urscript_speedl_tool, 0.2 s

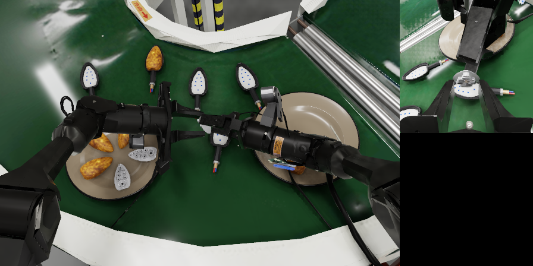R -53 740 409, -92 10 39, -21 -94 -26, 79. L -72 751 412, 83 54 16, 1 27 -96, 32. Camera 856, -9 88 46, 100 10 0

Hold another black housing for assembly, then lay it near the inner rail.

speedl(in_tool([0.000, -0.004, -0.050, 0.02, -0.01, -0.04]), a=5) # right
rq_move(17) # right
speedl(in_tool([-0.003, -0.006, -0.037, 0.01, -0.02, 0.26]), a=5) # left
rq_move(192) # left
